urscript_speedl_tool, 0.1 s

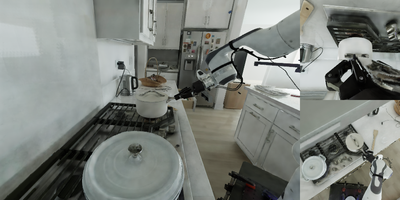R 174 266 769, -85 52 4, -5 -1 -100, 23. Camera 426, 1 35 94, 100 -3 0

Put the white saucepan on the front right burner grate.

speedl(in_tool([0.012, -0.001, 0.008, 0.00, 0.00, 0.00]), a=5)
rq_move(255)
